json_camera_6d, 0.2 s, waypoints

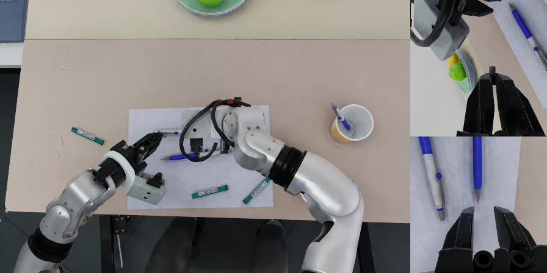R 33 -19 833, -19 2 98, -2 -100 2, 19. L -86 3 757, 60 -51 62, -38 50 78, 5. Camera 864, -5 -18 -98
{"right": {"position": [0.033, -0.019, 0.833], "rotation": [-0.982, 0.013, -0.189, -0.016, -1.000, 0.016], "gripper": 0.019}, "left": {"position": [-0.086, 0.003, 0.757], "rotation": [0.703, 0.703, -0.106, -0.379, 0.497, 0.781], "gripper": 0.005}}

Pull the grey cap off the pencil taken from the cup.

{"right": {"position": [0.056, -0.018, 0.812], "rotation": [-0.979, 0.006, -0.205, -0.009, -1.000, 0.017], "gripper": 0.020}, "left": {"position": [-0.066, 0.003, 0.775], "rotation": [0.702, 0.676, -0.223, -0.355, 0.604, 0.714], "gripper": 0.003}}
